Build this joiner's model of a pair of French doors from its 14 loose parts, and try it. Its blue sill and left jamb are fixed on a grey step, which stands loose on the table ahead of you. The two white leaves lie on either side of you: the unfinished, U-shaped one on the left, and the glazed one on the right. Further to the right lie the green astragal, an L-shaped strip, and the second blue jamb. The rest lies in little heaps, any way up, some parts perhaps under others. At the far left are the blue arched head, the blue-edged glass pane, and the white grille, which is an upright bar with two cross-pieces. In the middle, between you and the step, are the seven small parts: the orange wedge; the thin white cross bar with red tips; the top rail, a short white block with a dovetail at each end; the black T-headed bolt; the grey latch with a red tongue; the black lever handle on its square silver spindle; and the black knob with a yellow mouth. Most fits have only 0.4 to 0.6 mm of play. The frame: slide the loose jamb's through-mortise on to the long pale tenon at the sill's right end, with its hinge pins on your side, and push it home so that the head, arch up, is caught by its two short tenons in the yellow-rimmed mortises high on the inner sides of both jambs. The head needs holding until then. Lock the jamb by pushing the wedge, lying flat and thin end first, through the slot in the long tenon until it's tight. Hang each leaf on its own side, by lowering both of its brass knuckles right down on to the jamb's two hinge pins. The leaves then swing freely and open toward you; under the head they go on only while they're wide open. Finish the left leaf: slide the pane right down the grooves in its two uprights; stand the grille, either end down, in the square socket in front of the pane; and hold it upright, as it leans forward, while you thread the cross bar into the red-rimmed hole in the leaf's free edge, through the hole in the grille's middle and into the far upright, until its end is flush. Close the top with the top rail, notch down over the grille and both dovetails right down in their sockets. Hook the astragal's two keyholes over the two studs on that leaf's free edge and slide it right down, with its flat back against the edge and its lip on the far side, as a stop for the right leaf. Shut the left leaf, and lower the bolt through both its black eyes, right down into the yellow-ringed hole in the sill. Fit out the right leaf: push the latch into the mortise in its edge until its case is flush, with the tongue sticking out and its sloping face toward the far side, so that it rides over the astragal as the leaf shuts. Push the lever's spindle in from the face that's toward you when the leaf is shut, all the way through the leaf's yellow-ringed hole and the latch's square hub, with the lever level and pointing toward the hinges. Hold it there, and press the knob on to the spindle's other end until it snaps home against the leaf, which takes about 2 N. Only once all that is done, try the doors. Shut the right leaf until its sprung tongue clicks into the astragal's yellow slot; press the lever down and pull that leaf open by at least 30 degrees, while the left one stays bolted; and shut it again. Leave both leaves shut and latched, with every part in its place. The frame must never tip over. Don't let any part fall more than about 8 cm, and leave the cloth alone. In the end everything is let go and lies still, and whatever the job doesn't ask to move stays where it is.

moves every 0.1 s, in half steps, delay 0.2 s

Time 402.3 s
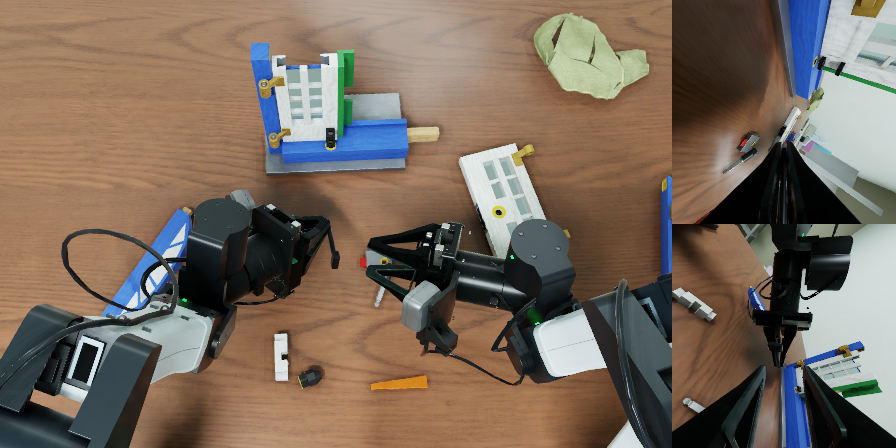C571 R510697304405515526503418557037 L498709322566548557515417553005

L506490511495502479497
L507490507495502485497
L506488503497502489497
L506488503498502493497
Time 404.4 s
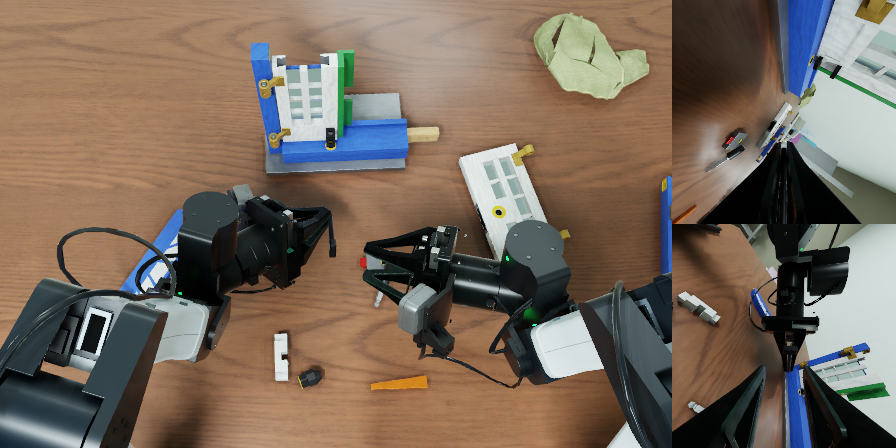C571 R509699303404516525502419559037 L499708325572541555504417556005

R487488520
R487486523
R488484522
R491484519
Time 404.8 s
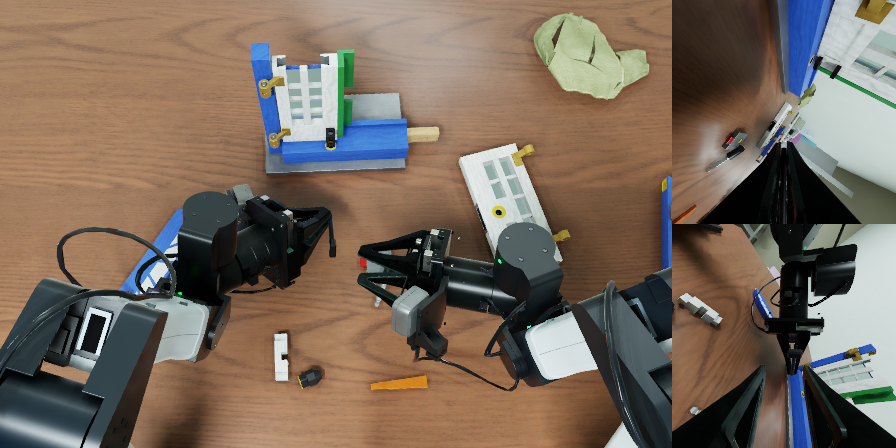C571 R507700303405517524501420560037 L499708325572541555504417556005

R494484519
R494484519
R495484517
R495484517
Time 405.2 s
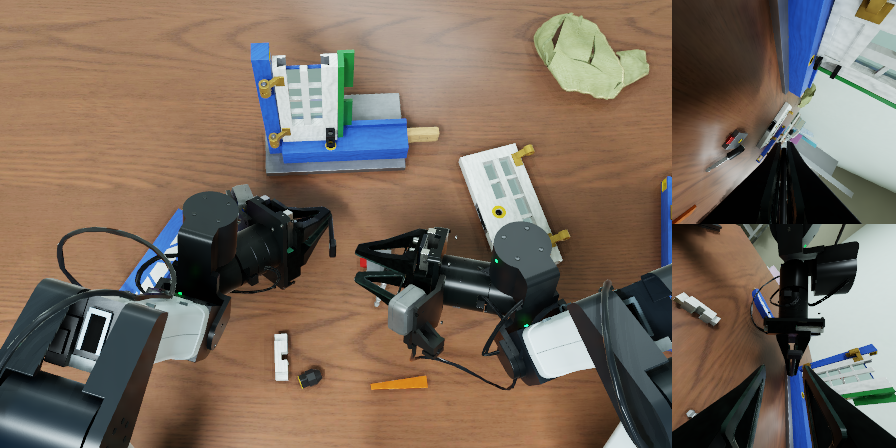C571 R507700303405518525501420560037 L499708325572541555504417556005

R496486513
R498492509
R499496504
hold
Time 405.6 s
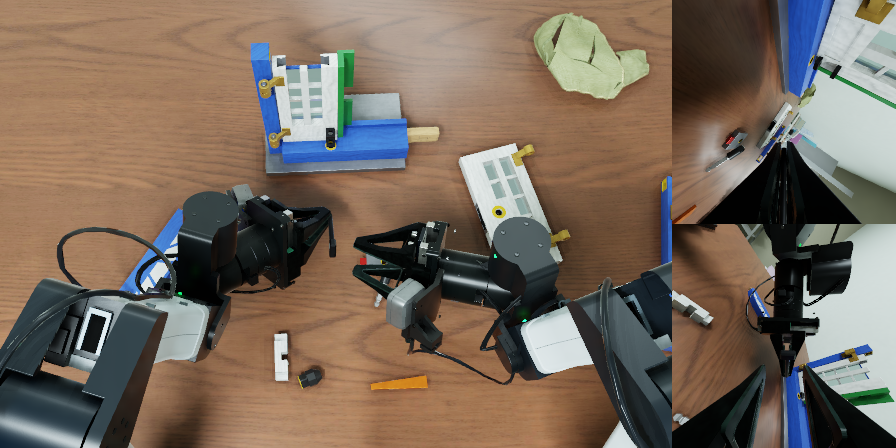C571 R506698305405516525502419559037 L499708325572541555504417556005

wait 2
R496500502
R490498505
R486500506
R483504506
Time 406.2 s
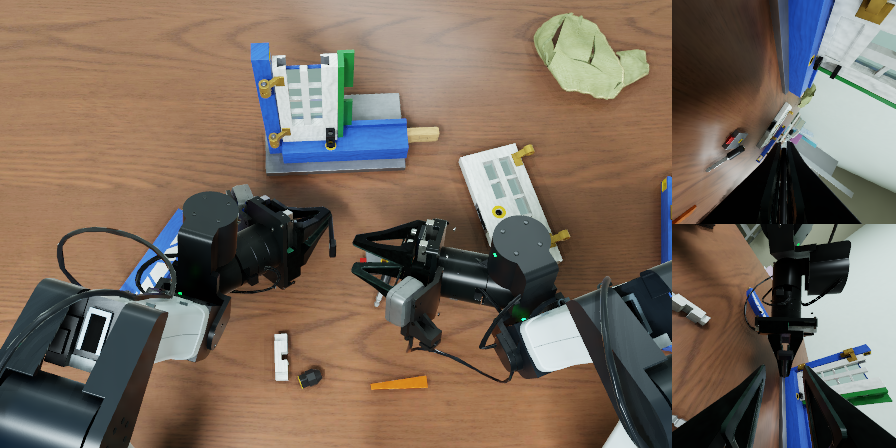C571 R506698305405515526503419558037 L499708325572542555504417556005

R483506506
R483506506
R487502505
R487504505
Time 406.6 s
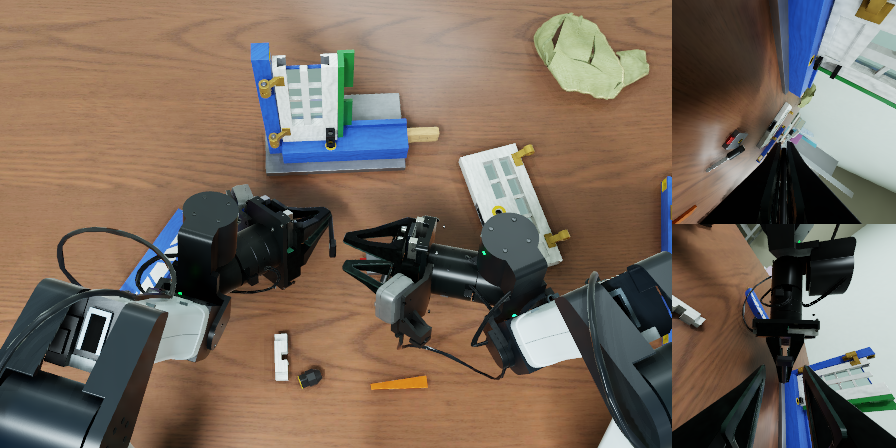C571 R503698306404515525502419558037 L499708325572542555504417556005

R487504505500504500500
R489504503
R490502505
R492502506
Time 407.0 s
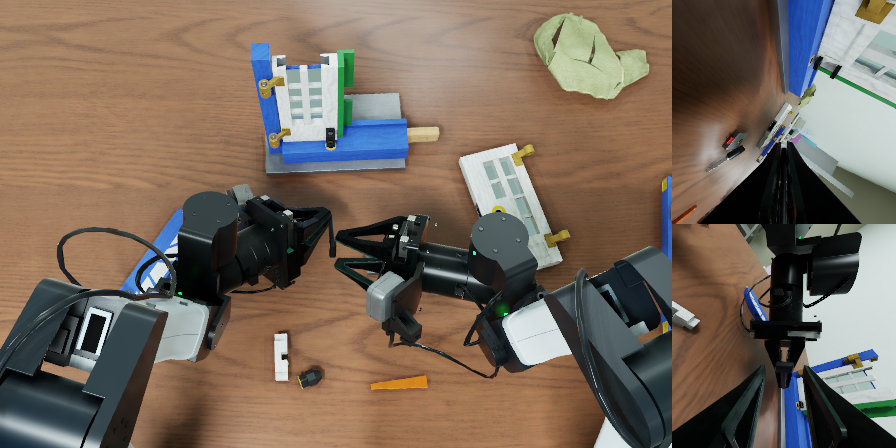C571 R501699307405515526503419558037 L499708325572542555504417556005

R493502505
R497502500
hold
hold
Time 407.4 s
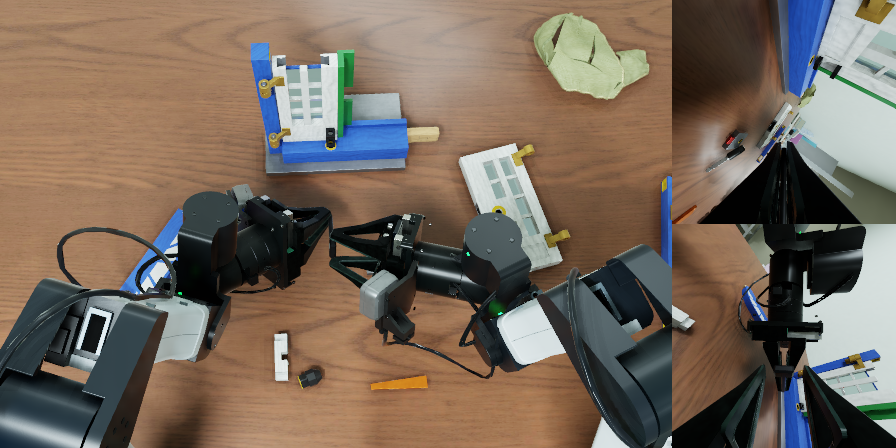C571 R499699308405515527503419558037 L499708325572542555504417556005

hold
R500500500500500500462
R500500500500500500462
R500500500500500500482
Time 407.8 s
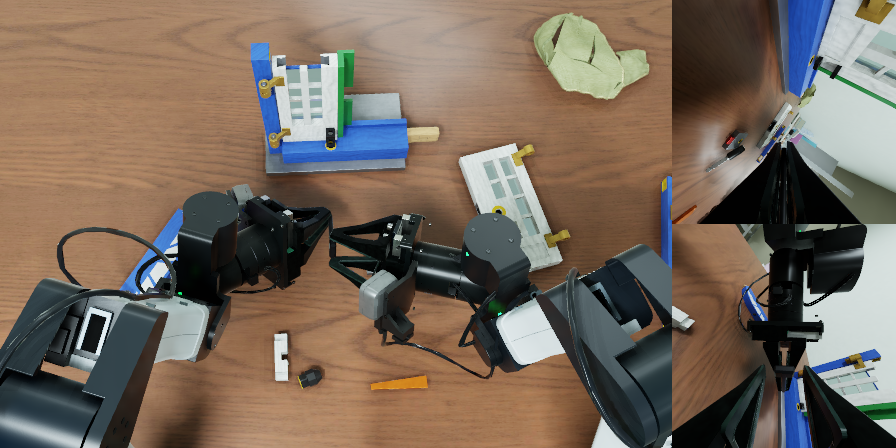C571 R499699308405516527503419558028 L499708325572542555504417556005

R500500500500500500482
R500500500500500500482
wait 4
L500500500500498500516
L500500500500498500516
L500500500500500500511
hold
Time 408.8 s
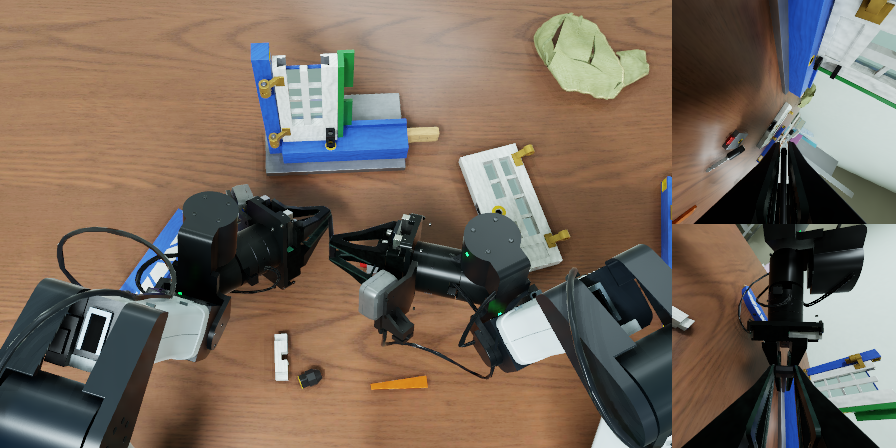C571 R499699308405516527503419558019 L499708325572542555504417556013

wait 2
L488490489503500500500
L476480481
L468478473
L470478467
L478488464
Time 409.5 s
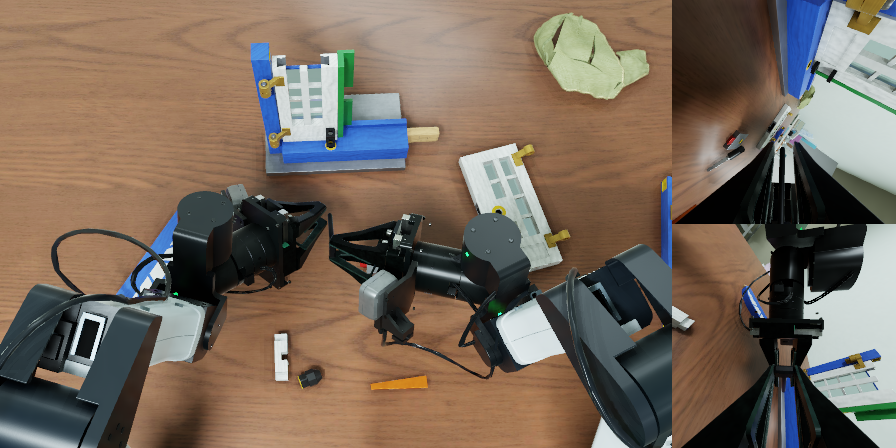C571 R499699308405516527503419558019 L496707325571542557504417556019

L483494465499506499500
L489496468499506499500
L490492469499506499500
L490492469499506499500
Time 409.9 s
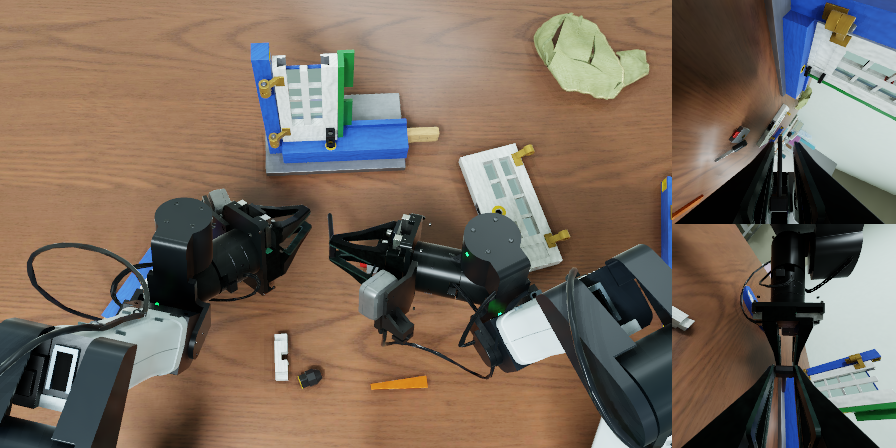C571 R499699308405516527503419558019 L492705322570542558503417556019

L489492471500506497500
L490492472501506499500
L494496473499508499500
L500496476500508497500
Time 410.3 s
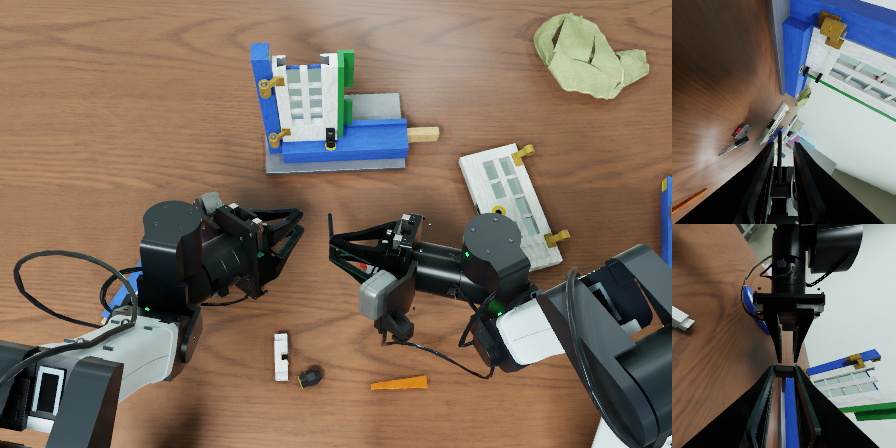C571 R499699308405516527503419558019 L489704321570542558503417556019

L503498479501506499500
L502498480
L502498480
L503498481
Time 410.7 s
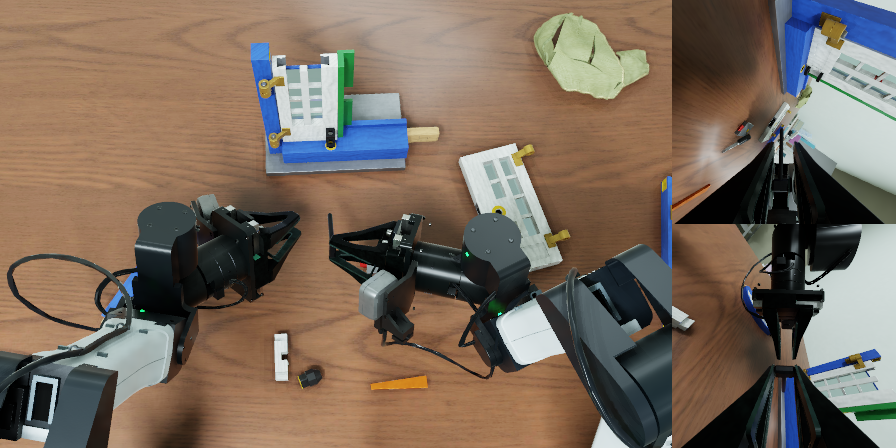C571 R499699308405516527503419558019 L489703320570542557504418557019

L502500486
L502500491
L503498494
hold
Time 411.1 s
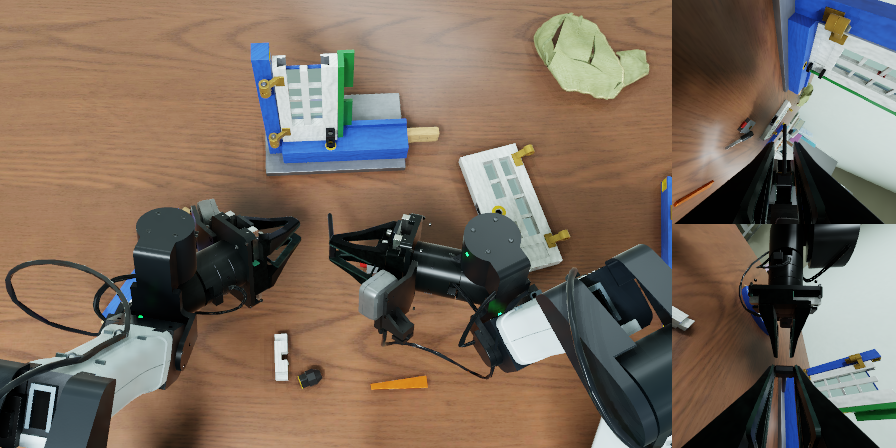C571 R499699308405516527503419558019 L489704318571542556504418556019

hold
hold
hold
R500484508496506502490 L496494504506502503500
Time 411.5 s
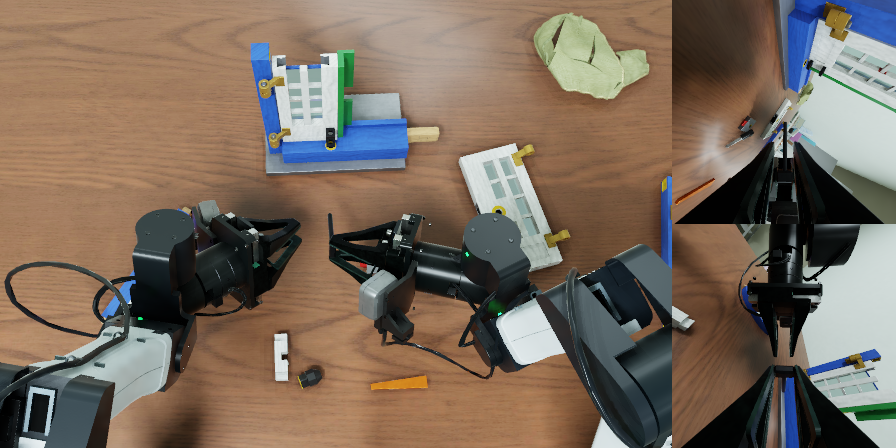C571 R499699308405516527503419558019 L489703318572542556504417556019

R499468516490514505490 L492490506510504507500
R500462527482524505490 L486478512518504510500
R499456537476532508490 L483468519525506514500
R501462544472538510490 L479460524531508517500
R504466547469542510490 L479456527535508518500
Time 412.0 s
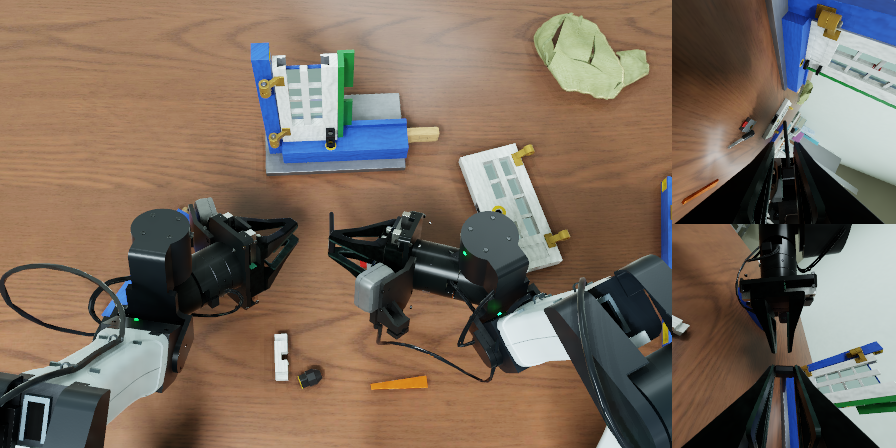C571 R499697309407518532507424564019 L488702318571541557508415552019

R505468548468544511490 L477454525536510519500
R507464552471544514490 L477458522536510522500
R507462552472546516490 L476460521535510524500
R507462552472546516490 L474458520538510524500
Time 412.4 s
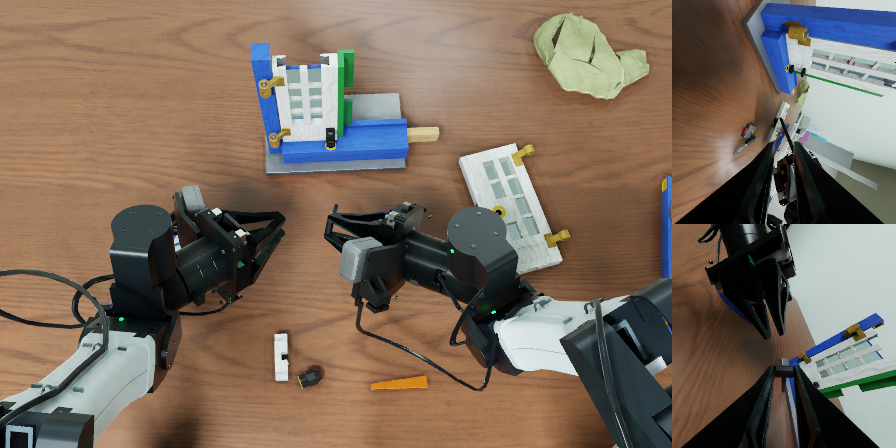C571 R498695315414523545522436574019 L484698319570540559517410540019

R508458551474548517490 L474458520539510525500
R510456552475548518490 L473458518538512526500
R510456552478550521490 L473458518537512528500
R510456552481550521490 L471454520541512529500
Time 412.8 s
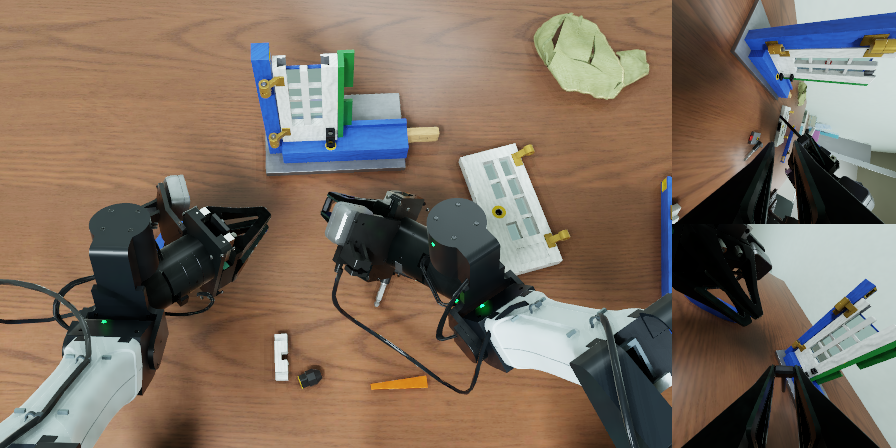C571 R498694321424529558540451577019 L480695319568539562529408525019

R511472550478552518490 L468452520544514532500
R514488550477552517490 L465452517544514535500
R514484550481552518490 L469468523543514536500
R512484549483550519490 L473484527540516536500
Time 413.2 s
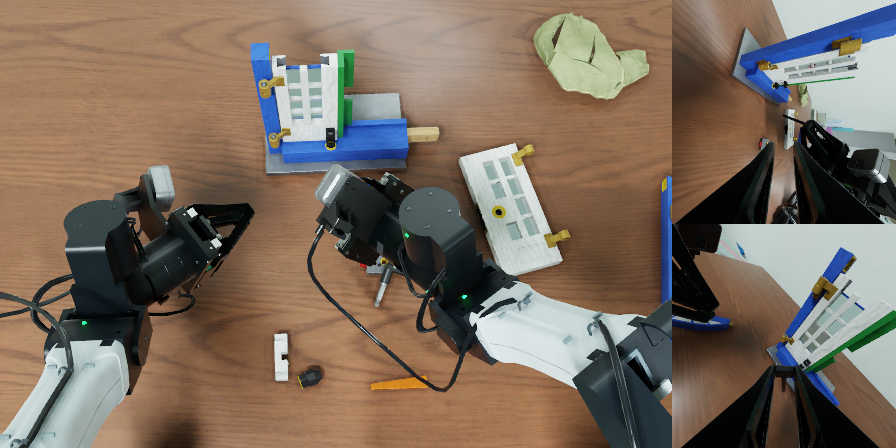C571 R498692327437534570560464571019 L475691320566538565543410509019

R511486545485548519490 L490518523535518539500
R512488540488546519490 L505544518532520539500
R512488538491542516490 L511550526533518541500
R513490536492540515490 L513560531532516542500
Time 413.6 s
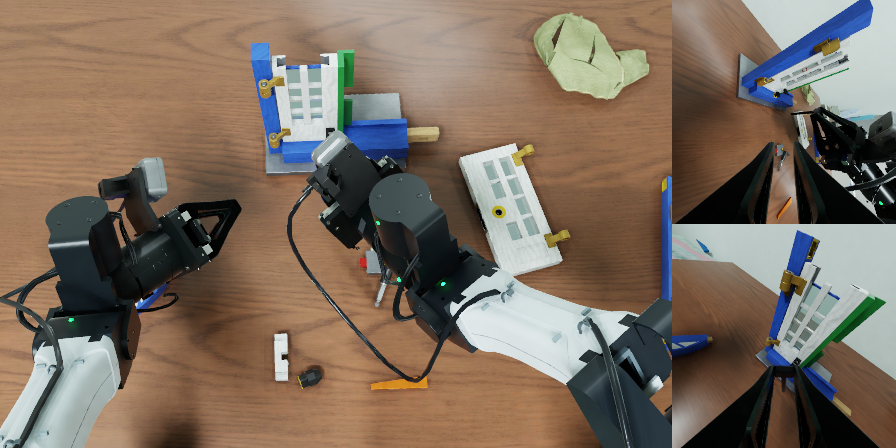C571 R498689334451536580578476558019 L472690322565537567558419489019

R513488533495536514490 L509554541532512542500
R511488529495534514490 L507544549533510541500
R510490525496530513490 L505536551532508539500
R508492524498528511490 L508532553533508538500
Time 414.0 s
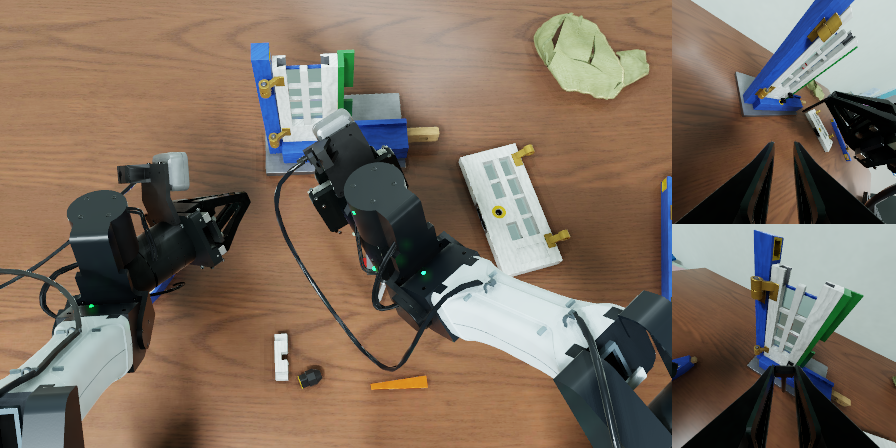C571 R498688339464537586588484544019 L474696327564535568570436468019

R507492522498526509490 L507526555534506537500
R507494522498524509490 L507528552531506534500
R507492522499524510490 L503532541527504533500
R505492521499524510490 L502530537524504530500
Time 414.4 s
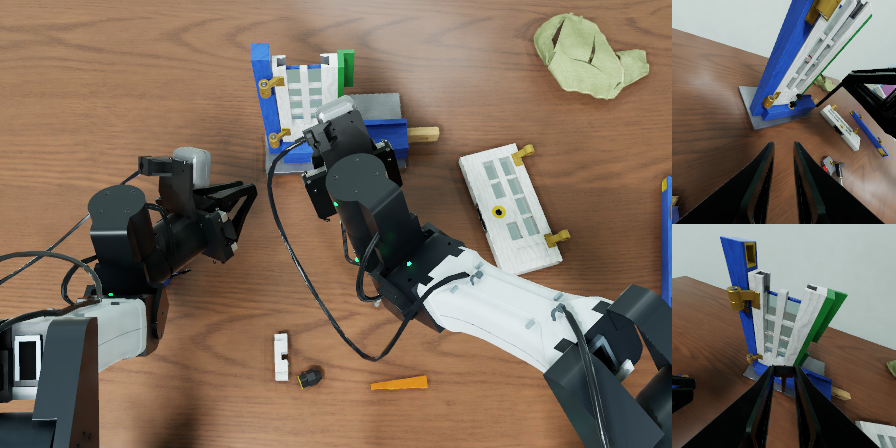C571 R499687342473537589594490533019 L475701332562534571577455454019

R505492521500524508490 L500528533523504529500
R507492519502522510490 L502526531521504527500
R506494514502518507490 L503518527514502521500
R506496514500516506490 L501518525514500518500
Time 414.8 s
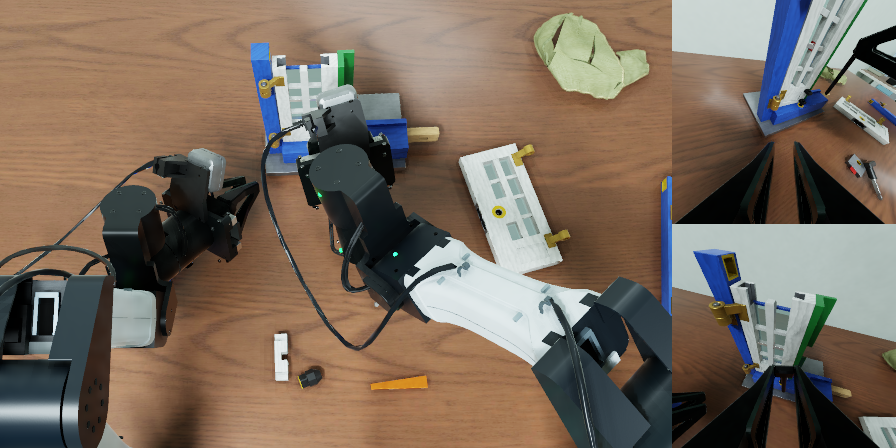C571 R498685346481536592597495522019 L476706335560533573580474446019

R504496514502516504490 L501514528515500516500
R504496514502516504490 L501520525512500516500
R504496514502516504490 L504518525509502517500
R505494515502518507490 L506516527511502515500
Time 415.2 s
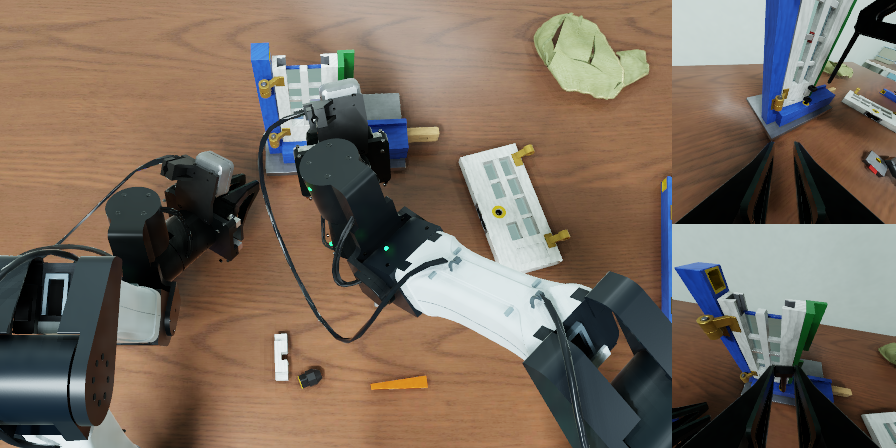C571 R499684347486535593599498516019 L475708337558532574581483444019

R505494515502518507490 L505510524509500511500
R505496513502516504490 L504510520505498507500
R505498510500512503490 L504506517
R505500507500508500490 L504506517
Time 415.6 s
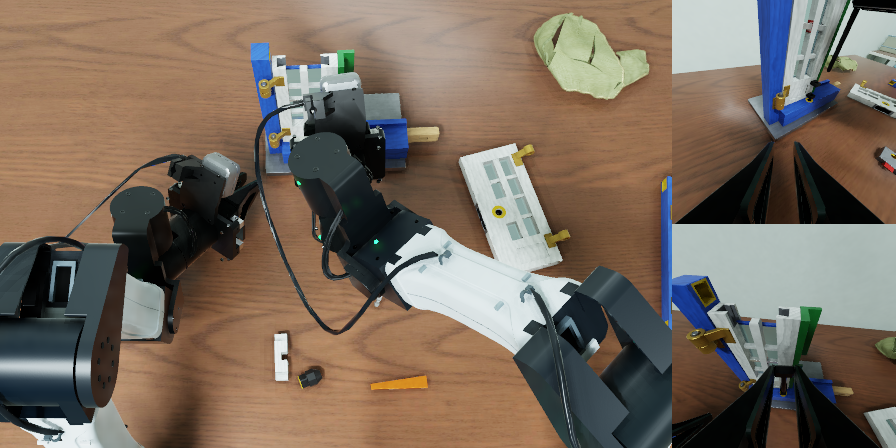C571 R499683349491534594600502509019 L476710338558532575581490442019

R503500506 L504506517
R502500504 L505506515
R502502504 L504504514
R502502504 L500502508
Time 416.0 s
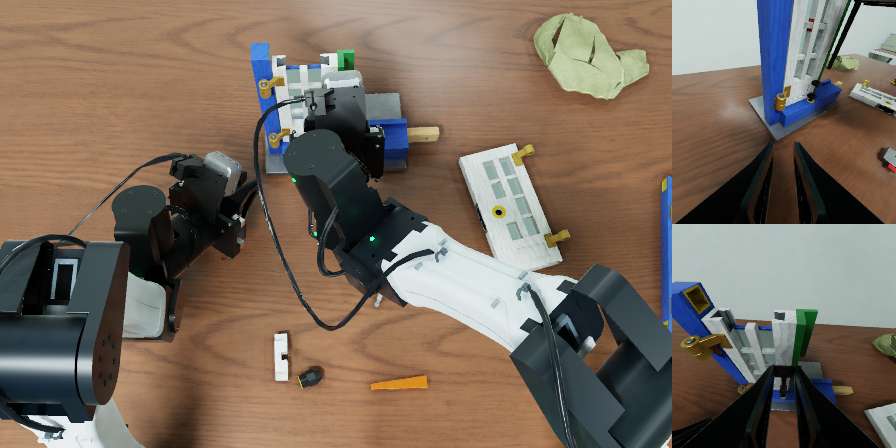C571 R499683350493534594600503506019 L476710339557532575581491442019

L500502506
hold
hold
hold
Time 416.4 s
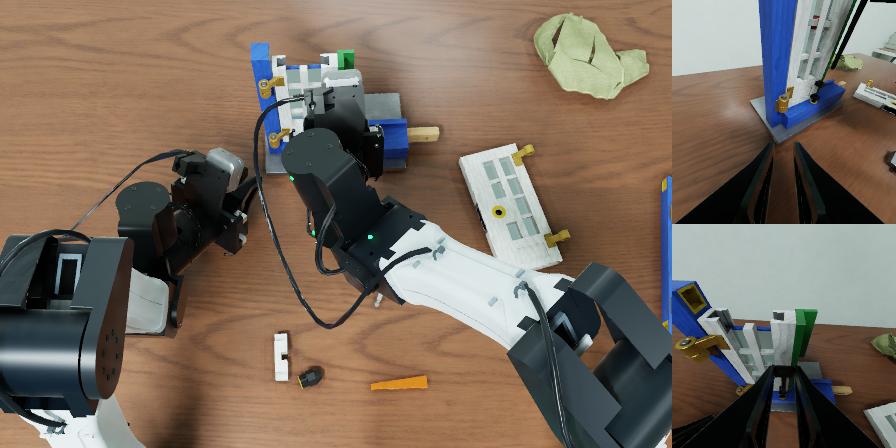C571 R499683350495534594600502505019 L476710340556533576582492443019

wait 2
R503504503
R506506508
R508506510500502500490
R502508510
R498508509500500500490
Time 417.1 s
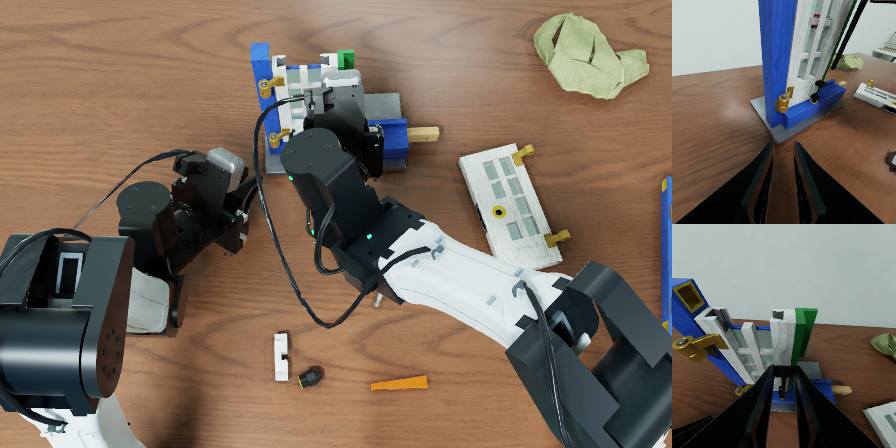C571 R499684350495534594600502504019 L476711340556533576582492443019

R499506510
R499504510
R500500508
R502498507
